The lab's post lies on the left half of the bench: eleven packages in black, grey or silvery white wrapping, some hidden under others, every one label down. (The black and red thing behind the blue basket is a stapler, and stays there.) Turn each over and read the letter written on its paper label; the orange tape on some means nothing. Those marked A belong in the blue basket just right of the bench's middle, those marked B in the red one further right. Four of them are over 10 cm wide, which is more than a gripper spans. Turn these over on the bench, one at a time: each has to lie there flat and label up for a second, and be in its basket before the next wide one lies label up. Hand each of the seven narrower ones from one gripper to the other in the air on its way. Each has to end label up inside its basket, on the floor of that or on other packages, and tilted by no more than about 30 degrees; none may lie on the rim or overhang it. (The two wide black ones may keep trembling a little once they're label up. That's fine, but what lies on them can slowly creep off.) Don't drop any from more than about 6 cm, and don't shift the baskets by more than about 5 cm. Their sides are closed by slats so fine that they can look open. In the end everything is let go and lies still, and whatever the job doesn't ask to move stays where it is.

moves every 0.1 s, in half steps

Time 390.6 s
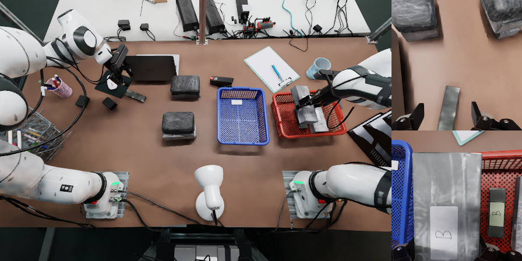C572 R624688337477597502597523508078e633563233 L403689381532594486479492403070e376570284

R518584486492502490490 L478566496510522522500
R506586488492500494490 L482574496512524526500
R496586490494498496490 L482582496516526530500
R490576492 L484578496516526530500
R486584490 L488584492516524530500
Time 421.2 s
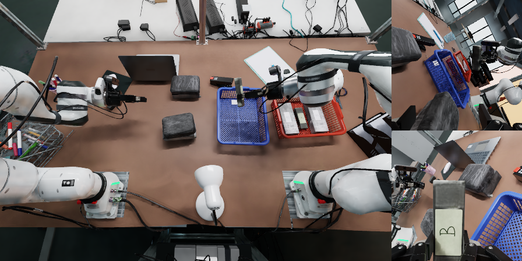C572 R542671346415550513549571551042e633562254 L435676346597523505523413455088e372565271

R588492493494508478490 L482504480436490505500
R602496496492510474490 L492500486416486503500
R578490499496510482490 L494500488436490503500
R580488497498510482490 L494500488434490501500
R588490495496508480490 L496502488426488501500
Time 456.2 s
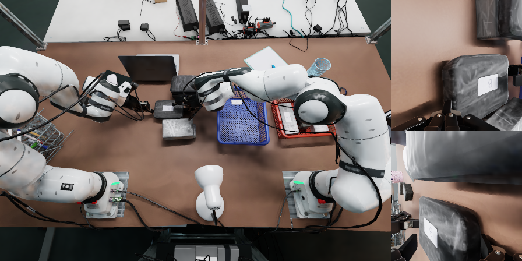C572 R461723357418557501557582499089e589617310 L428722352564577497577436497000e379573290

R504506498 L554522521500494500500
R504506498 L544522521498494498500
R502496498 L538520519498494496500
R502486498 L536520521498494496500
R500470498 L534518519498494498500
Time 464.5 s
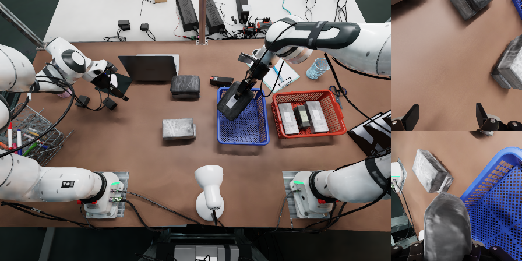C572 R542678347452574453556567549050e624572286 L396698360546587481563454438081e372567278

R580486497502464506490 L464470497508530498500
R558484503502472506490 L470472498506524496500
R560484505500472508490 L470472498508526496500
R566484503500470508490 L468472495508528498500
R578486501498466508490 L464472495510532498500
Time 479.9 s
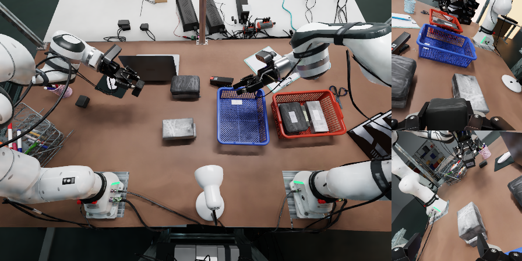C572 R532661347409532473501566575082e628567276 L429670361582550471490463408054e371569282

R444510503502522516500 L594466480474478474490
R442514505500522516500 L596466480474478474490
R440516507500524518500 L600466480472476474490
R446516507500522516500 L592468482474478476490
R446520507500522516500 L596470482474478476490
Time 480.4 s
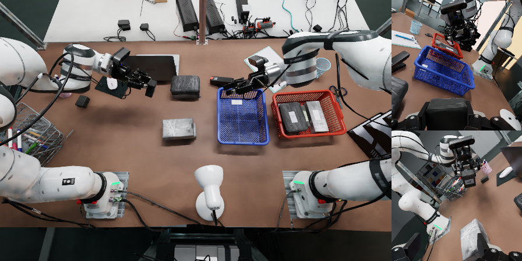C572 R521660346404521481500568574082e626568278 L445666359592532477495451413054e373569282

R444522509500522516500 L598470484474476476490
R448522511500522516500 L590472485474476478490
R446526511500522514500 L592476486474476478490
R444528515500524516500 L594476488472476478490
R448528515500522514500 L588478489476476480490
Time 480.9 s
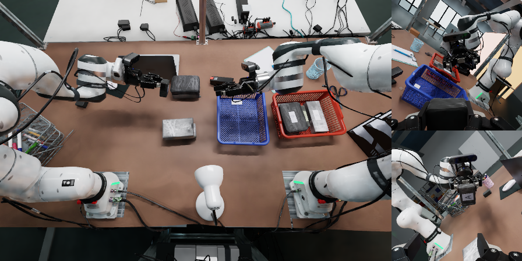C572 R510660346401509489498570572082e624570283 L462661358598515486498440420054e376569282

R444530517500522514500 L590482489474476478490
R444532521498522512500 L588484489474476478490
R446532525498522512500 L584486489476478480490
R462530521500518506500 L560490491482484486490
R468530521502514502500 L550492493488490492490
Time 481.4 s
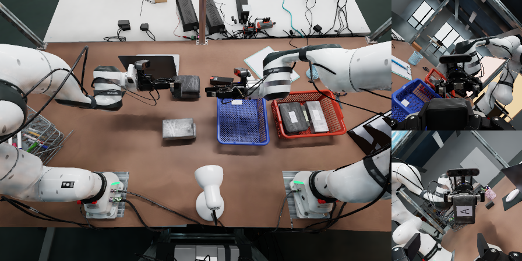C572 R500661347400499496496571570082e621574289 L476660356600501496498431428054e379570283

R472528522502512498500 L542492497492494496490
R474526520502512496500 L542492499496494498490
R476526518504512496500 L542492501
R478526514504510494500 L540492503
R482528514504510494500 L538490505
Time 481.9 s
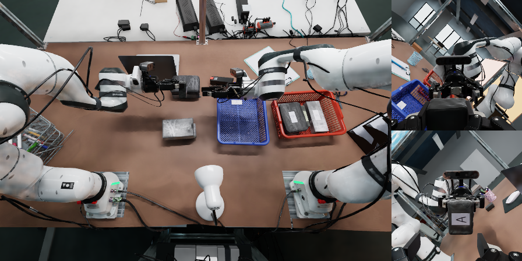C572 R496662348400498497496571570082e619576291 L481660355600501498499430429054e381570284

R484526514502510494500 L536490507
R484526514502510496500 L536492507
R484528514502510496500 L536492507
R488528512502510496500 L532492507
R492528512502510494500 L526492506
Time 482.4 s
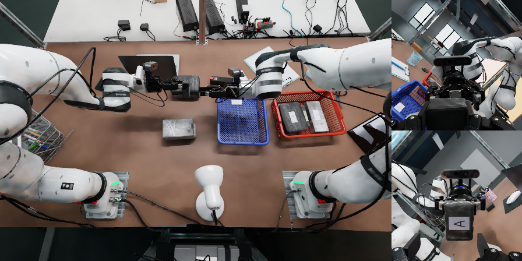C572 R494662348400497497496572570082e619577293 L484660355600501498499430429054e382570284

R496526512502510494500 L520492506
R498524512504510494500 L516492506
R498522510504510494500 L516492506
R498524510504510494500 L514494504
R498520506502508496500 L510496502
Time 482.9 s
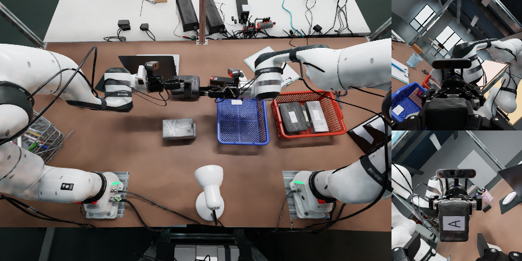C572 R493664349400499499499571570082e618577293 L486659356600500499499429429054e382570284

R500514502 L504498502
R502508500
R504504500 L494500502
R504500500 L496500502
R504498500
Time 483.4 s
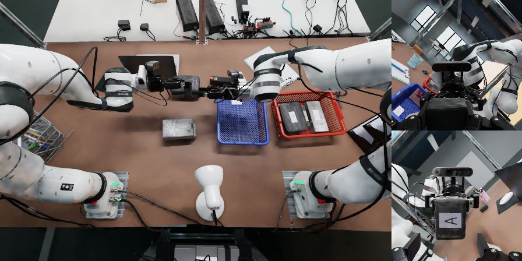C572 R493666350400500501501571571082e617578293 L487659357600500500500429429054e383570284

R504498498
R504498498
R504498498
R504498498
R504498500
R504498500
R504496500
R490496500
R476494500
R462494499
R454496499
R454498501
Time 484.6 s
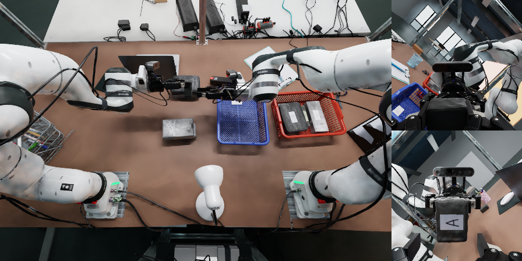C572 R490665349400500502501571571082e617578293 L487659356600500499500429429054e383570284

R456500505
R460504507
R462506511
R462508511
R460508511
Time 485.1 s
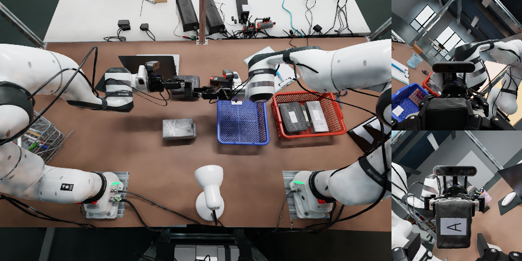C572 R486665349400500502501570571082e615578293 L487659356600500499499429429054e383570284

R466508509
R468506509
R470506510
R474504510
R476504508
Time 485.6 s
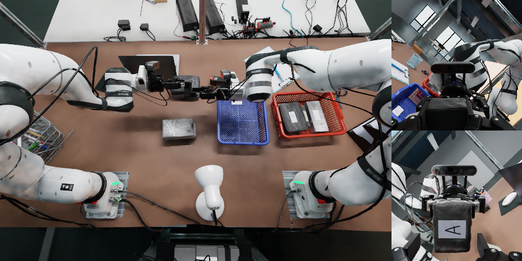C572 R484665349400500501501571571082e614579294 L487659356600500499499429429054e383570284

R478506508
R480506508
R480506508
R480506508
R482504508
R488504506
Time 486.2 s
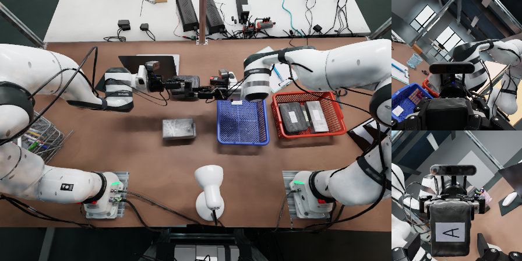C572 R482665349400500502501571571082e613581296 L487659356600500499499429429054e383570284

R494502504
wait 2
R504498498
R504498498
R504498498
R504498498
R504498498
R504498496
R504498496
R504498496
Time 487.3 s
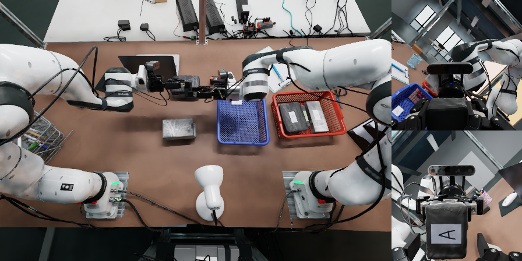C572 R481666350400500502501571571082e613582297 L487659356600500499499429429054e383570284

R504498498500500500460
R504498498500500500460
R504498498500500500460
R504498496500500500460
R504498498500500498460
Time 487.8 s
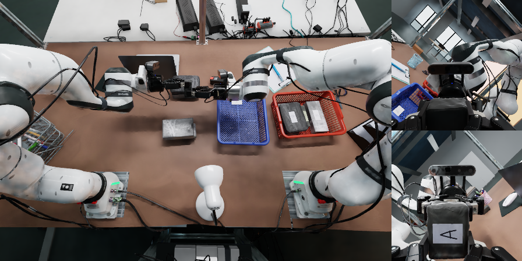C572 R481666350400499502501571571054e613582297 L487659357600500500500429429054e383570284

R504498498500500498460
R504498498500500498460
R504498498
R504498498
hold
hold
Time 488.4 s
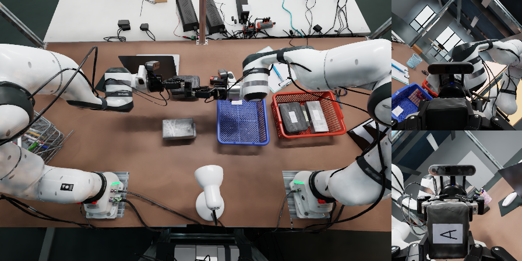C572 R481665350400500502501571571054e613581296 L487658356600500499499429429054e383570284

hold
hold
L498502500500500502528
L498502500500500502528
L498502500500500502528
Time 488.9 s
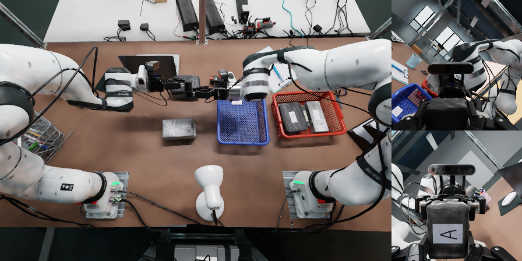C572 R482666350400501502502571571054e613581296 L487658356600500499499429429068e383570284

L498502500500500502521
L498502500500500502507
R498496502
R498498502
R498498502
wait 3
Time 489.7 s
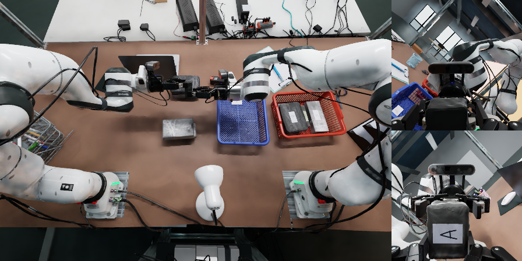C572 R482666350400501502502571571054e614581296 L487659356600500499499429429082e382570284

hold
R520498500 L476498502
R542498501 L454498501
R560502499504494488490 L428498501
R572504493510488474490 L410494497
R558500487510488472490 L426490493
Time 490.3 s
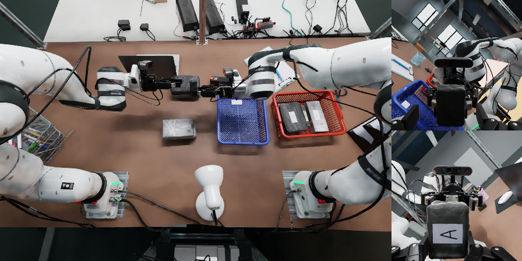C572 R489666351400505500503568573054e616579294 L477660358600502499501429429082e380570283

R552496487508488470490 L424494495498498502500
R546498481509488468490 L424498499496498510500
R548506483509488464490 L416500501494496516500
R540508487506492472490 L434496501496496514500
R542508489506492472490 L432498503496494516500
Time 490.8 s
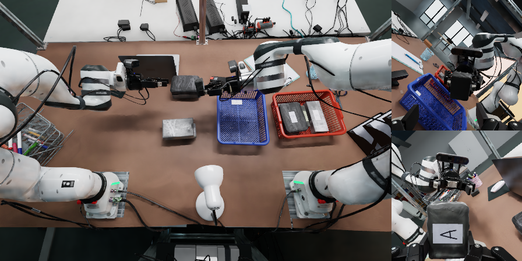C572 R496665350402521494509562578054e618573286 L462661359600510501508428432082e377567278

R544512489506490470490 L428504503496494518500
R550514491507488466490 L418508505496494522500
R538510495504492474490 L434504503498496516500
R540508497506494474490 L432504505498496516500
R542512495508492470490 L430508505496494518500
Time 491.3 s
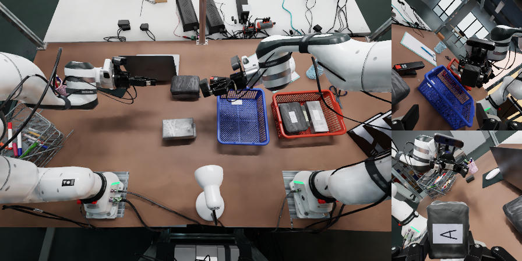C572 R503666350407536489513556582054e620570281 L448663361597522503519427434082e374565272

R548514495509490466490 L418510507494494522500
R538508497506494474490 L436506505496496516500
R538506497508494474490 L434504505498496516500
R542512497508492470490 L430506505496494518500
R548514497511490466490 L420510507496494520500
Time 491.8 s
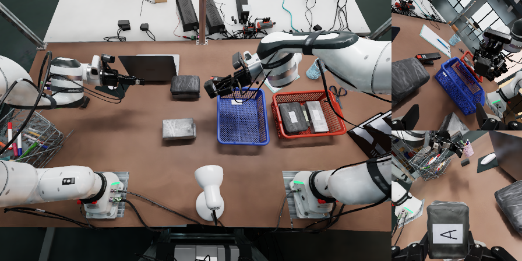C572 R510668350416552486516549586054e621568277 L433665363593536506531429437082e373564268

R536510499508494474490 L438504505496496516500
R536508499508494474490 L436504507498496516500
R540510499510494472490 L432506509496496518500
R546514499511492468490 L422508513496496520500
R534508499508494474490 L440504513498496514500
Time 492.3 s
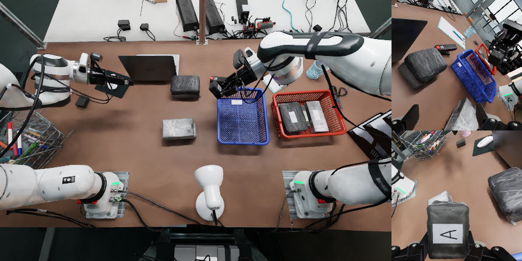C572 R518670350426565484518541589054e622567274 L418668364588548508543431441082e371563264

R534508499508494474490 L438502517498496516500
R538510501510494472490 L434504519496496518500
R542512501513492468490 L422506521496496520500
R532506501510494474490 L440500519496498514500
R532506501510494474490 L436502519496498514500
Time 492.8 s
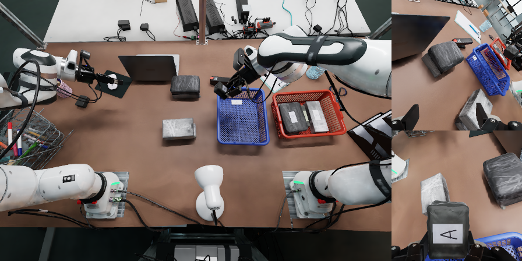C572 R525672350438577484518534592054e622566272 L403669366581558509553436445082e370563262

R534508501512494472490 L432506519496498518500
R540510503512492470490 L422508521496498520500
R530506500510494476490 L442504519496498514500
R530506500510494476490 L438504521496498514500
R534510501510492474490 L432508521496498518500
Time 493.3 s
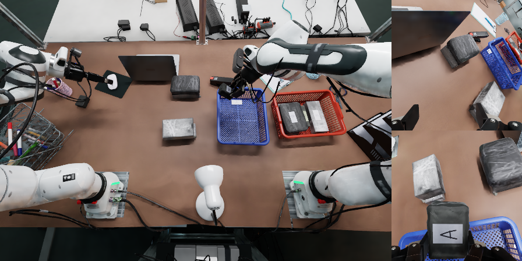C572 R531674351451586487518525595054e623566270 L389671368572568510562442448082e369563262

R540512501512490470490 L420512523494498520500
R530508498508492476490 L440510521496498514500
R528510498508492476490 L438512523496498514500
R532512499510492474490 L432516525494498516500
R536516501512490470490 L422520527492498520500
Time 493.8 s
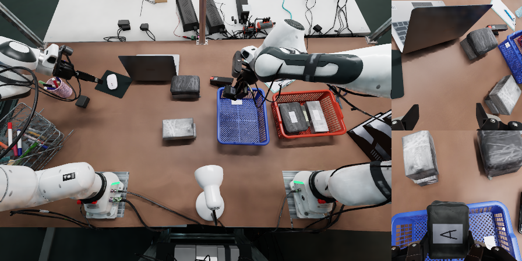C572 R538677352466594490515516598054e623566269 L374672369562578511572449452082e368563262

R526510498508494476490 L440518527494500514500
R520516498508492476490 L436520529494500514500
R516524498510492474490 L430526529492500516500
R514530500510490470490 L422528529492498518500
R506530500508492476490 L438524529492500514500
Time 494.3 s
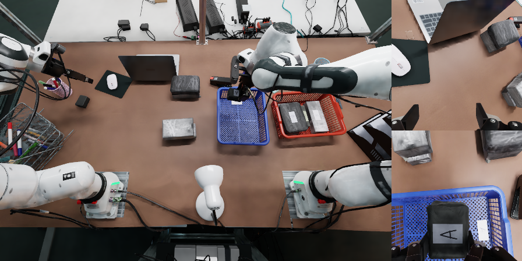C572 R544681351483598494512508599054e622566269 L360673371551585511579458456082e367563264

R496532502506492480490 L446524527492500512500
R492532506506494482490 L454524525494502510500
R490534508506494484490 L458524525494502510500
R486530508504494486490 L464522523494502508500
R484526510504496488490 L470520522494502506500
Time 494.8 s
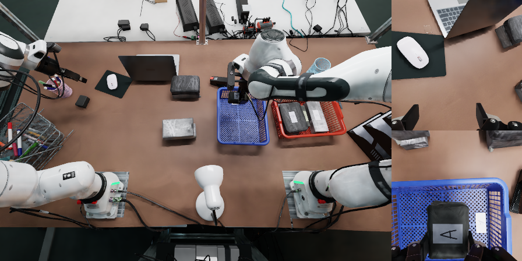C572 R546685350493600498508503600054e621566270 L350674373544589510583464459082e365564266

R482522512504496490490 L476520520494502504500
R480518512502496492490 L480520520494502504500
R480518514502496492490 L482520518496502502500
R480516514502498492490 L482520518496502502500
R480518514502498492490 L482520518496504502500
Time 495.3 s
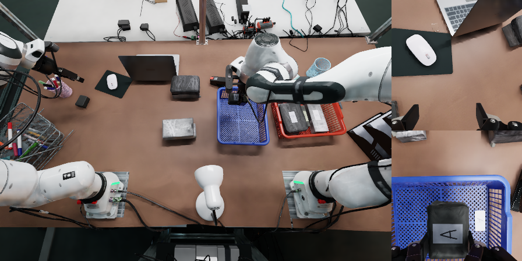C572 R546687350497600499507501600054e620567272 L346675374541591510585466460082e365564267

R478516514502498494490 L488520518494504502500
R478512514 L494520518494504500500
R480510514 L498520516496504500500
R480508514 L502520514496504498500
R480508514 L502518514496504498500
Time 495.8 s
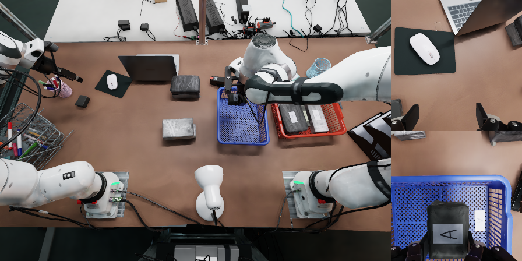C572 R546688350499600500506500600054e619567273 L345675374540591510586467460082e364564268

R480508512 L502518514496504498500
R482508510 L504516512496504498500
R486508508 L504512510
R494504506 L506506506
L508498502
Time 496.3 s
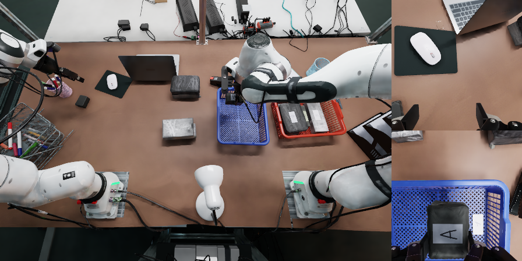C572 R543689352500600500506500600054e618568276 L344678376540591507585466461082e363566272

L508494498
R504496498 L506492496
R502496496 L504494494
R502496496 L502496494
R502496496 L502496494
R504496496 L500496494
R504496496 L500496494
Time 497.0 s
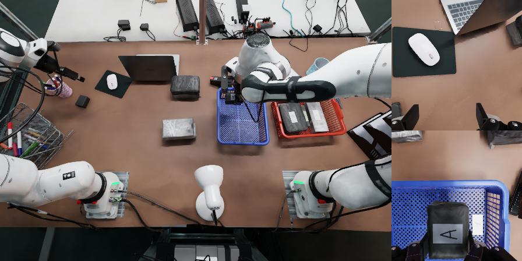C572 R543689352500600500506500600054e618569276 L345678376541591507585465460082e363566273

R504496496 L502496494
R504496496 L500498494
R504496496 L500500494
R504496496 L500502492
R504496496 L500504492
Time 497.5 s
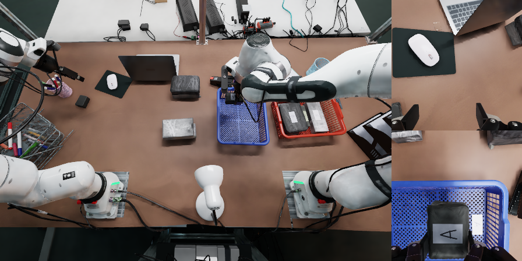C572 R543689352500600500506500600054e618569276 L345677376541591507585465459082e363566272

R504498496 L500504494
R504500496
R502502496
hold
L496500502
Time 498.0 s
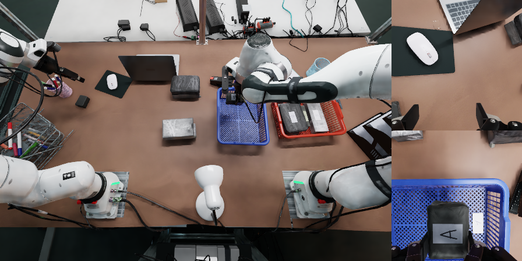C572 R544689351500600500506500600054e618568275 L345677375541591507585465460082e363565272

hold
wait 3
R498524504 L470506508498498508500
R498548506 L440510511498496516500
R498572508 L416514515496494522500
R496568510 L432512517494492516500
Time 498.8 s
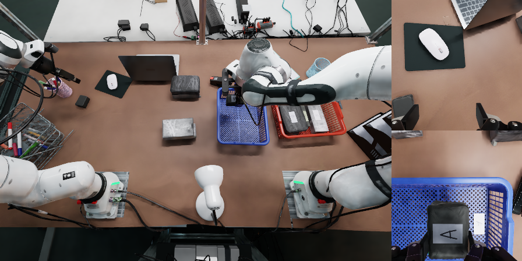C572 R544692351500600501505499600054e618569276 L337678375533594507587472459082e363565272

R492578514 L430522523492490516500
R492584518498500500490 L424532529490490518500
R492592522 L409544535490488522500
R492578520 L427540533492490516500
R490582518 L435556533492490516500
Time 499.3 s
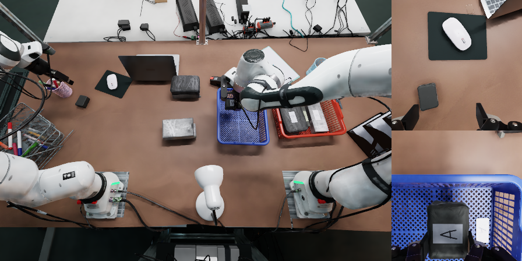C572 R544704351500600500505500600054e615572283 L325682376521598506591482462082e361567275

R490584516500500502490 L442570529490488520500
R490590516 L440584529490488522500
R490574514 L456570525492488516500
R492580512 L472578524492490516500
R492582512 L482586522492488520500
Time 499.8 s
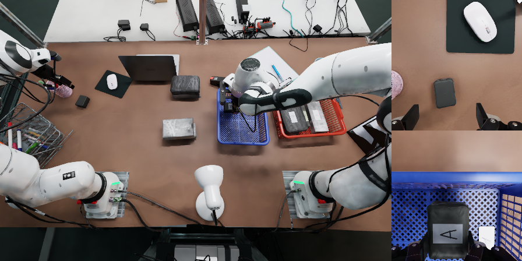C572 R544715352500600500504500600054e613576289 L317693377511599503593491465082e359570282

R492588512 L490594520492488522500
R492578512 L496582514492490518500
R492558512 L500578510494492512500
R490538514 L496568506496492506500
R490522516 L494560506496492504500
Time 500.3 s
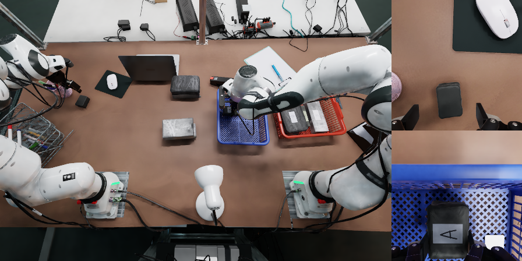C572 R544724351499600500504500600054e610580293 L316706379501600501594499467082e359574289

R490516518 L492554504496492502500
R492518516 L494548504496492502500
R492518514 L496544506498492502500
R492518512 L498540506498492500500
R494516510 L498538506498492500500
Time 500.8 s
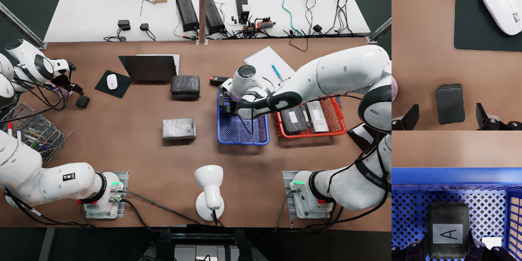C572 R544725353500600501505500600054e609581294 L315712379500600500595500467082e358576292

R496512506 L500536506498492500500
R498506504 L500536506498492500500
L502532506498492500500
R500496500 L502528506498492500500
R502496498 L502522506498492498500
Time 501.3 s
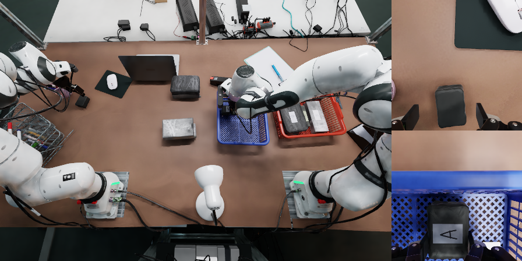C572 R543727354499600500505500600054e609583296 L315715379500600500595500467082e358577294

R502496496 L504520508498492498500
R502496496 L504518508498492498500
R502496496 L504518508498492498500
R502496496 L502516508500494498500
R504496498 L502512510
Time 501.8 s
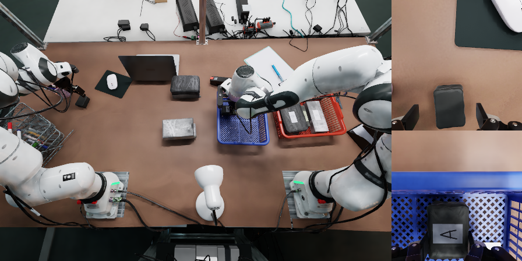C572 R543727354499600500505500600054e609583296 L315717378500600499595500469082e357578295

R504496498 L502506512
R504496498 L504502512
R504496498 L502498510
R504496498 L502498504
R504496498
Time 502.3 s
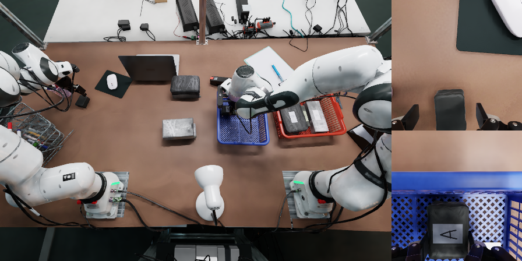C572 R543727354499600500505500600054e609582296 L315717380500600500596500471082e357579296

R504496498
R504496498
R504496498
R504496498
R504498496
R502498498
hold
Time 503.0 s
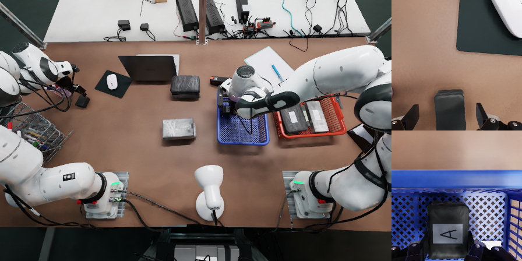C572 R543726354500600501505499600054e609582295 L315717380500600500596500471082e357579296

hold
hold
hold
R500502500498500500518 L498512492498496500500
R500502500498500500518 L496526486498492500500
R500502500498500500518 L496540486498492500500
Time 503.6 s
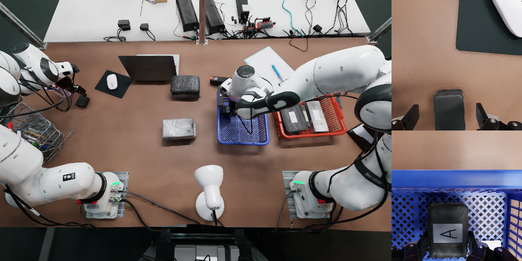C572 R543726354500600501505499600065e609582295 L315718379501600499596499472082e357579297

R500502500498500500513 L496552488500494502500
R500482500 L494556496
R500462500 L496558500
R500432500 L498550502
R496408498 L498540504
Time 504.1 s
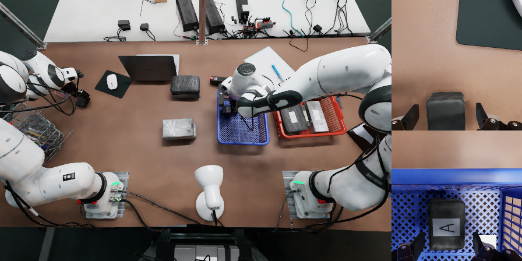C572 R544722354501600501505499600072e610580293 L315728377501600498596499473082e356583300

R494414494 L498528506
R494410492 L496514506
R494412490496496504500 L496506508
R494408490496496504500 L494502508
R494418490496496504511 L496500508
